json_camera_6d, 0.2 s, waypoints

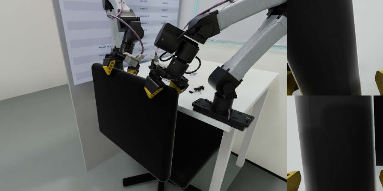R 58 -2 575, -44 79 42, 71 2 70, 94. L -106 -85 720, -27 96 -5, -73 -23 -65, 94. Camera 330, 0 -90 -43
{"right": {"position": [0.058, -0.002, 0.575], "rotation": [-0.547, -0.612, 0.572, 0.710, 0.022, 0.704], "gripper": 0.094}, "left": {"position": [-0.106, -0.085, 0.720], "rotation": [0.632, 0.142, -0.762, -0.726, -0.235, -0.646], "gripper": 0.094}}

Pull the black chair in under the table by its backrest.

{"right": {"position": [0.069, -0.053, 0.565], "rotation": [-0.555, -0.625, 0.549, 0.707, -0.006, 0.707], "gripper": 0.094}, "left": {"position": [-0.090, -0.136, 0.708], "rotation": [0.644, 0.134, -0.753, -0.726, -0.205, -0.657], "gripper": 0.094}}
